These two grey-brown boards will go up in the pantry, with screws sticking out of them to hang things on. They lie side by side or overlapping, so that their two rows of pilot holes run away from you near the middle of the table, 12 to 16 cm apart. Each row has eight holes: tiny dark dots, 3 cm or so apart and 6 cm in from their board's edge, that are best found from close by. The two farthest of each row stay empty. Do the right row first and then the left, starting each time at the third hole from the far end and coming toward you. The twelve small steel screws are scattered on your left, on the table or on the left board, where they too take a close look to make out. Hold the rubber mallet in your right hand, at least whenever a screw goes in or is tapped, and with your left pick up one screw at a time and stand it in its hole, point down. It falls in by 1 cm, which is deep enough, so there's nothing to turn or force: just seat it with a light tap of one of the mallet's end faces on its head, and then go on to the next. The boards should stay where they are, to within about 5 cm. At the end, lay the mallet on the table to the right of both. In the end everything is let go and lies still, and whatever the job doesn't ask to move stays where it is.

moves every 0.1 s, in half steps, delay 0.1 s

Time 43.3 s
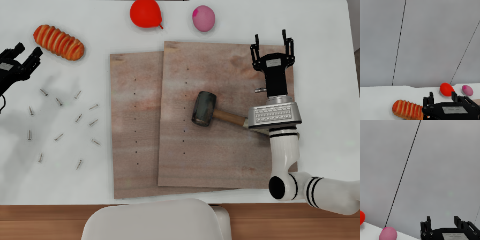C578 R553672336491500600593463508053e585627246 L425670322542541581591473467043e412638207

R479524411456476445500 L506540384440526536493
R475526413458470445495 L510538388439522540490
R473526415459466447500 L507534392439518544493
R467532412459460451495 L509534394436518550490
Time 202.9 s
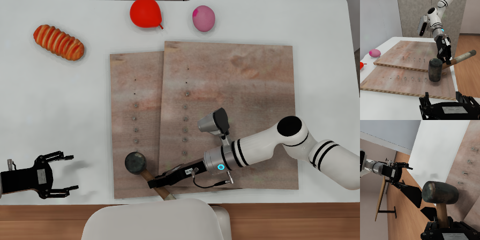C578 R488700257416547472536586536024e585627248 L447690262583552519523500403063e395626201

R496496502
R498496502
R498496502
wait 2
R500506500
R502510500502500498490
R502514500
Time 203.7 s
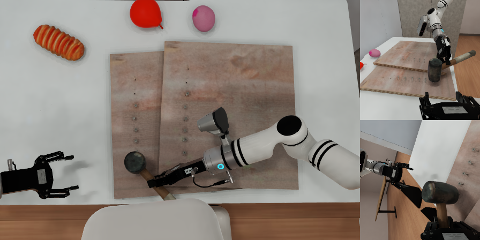C578 R488700257416547472536586537024e585627248 L447690262583552519522500403063e395626201

R504516498502500496490
R506518499
R506520499502500496490
R500500500500500500490
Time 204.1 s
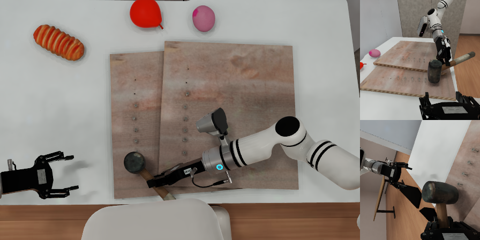C578 R488701257416547473536585538024e584627248 L447690262583552519522500403063e395626201

R500500500
hold
hold
R502490502498500502490
R504478502497500506490
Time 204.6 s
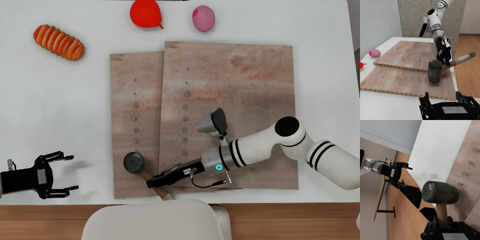C578 R488701257416547472535586538024e584628248 L447690262583552519522500403063e395626201

R504484502
R504498500
R502502498
hold
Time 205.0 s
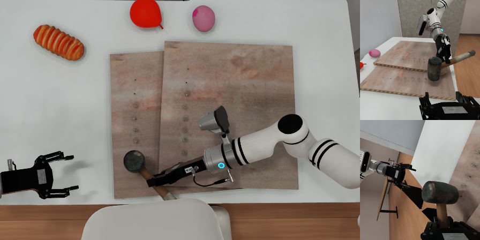C578 R488698257415545472533587537024e584627248 L447690262583552519522500403063e395626201

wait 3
R502498500
R502494500
R506488501500500496490
R510482503501502492490
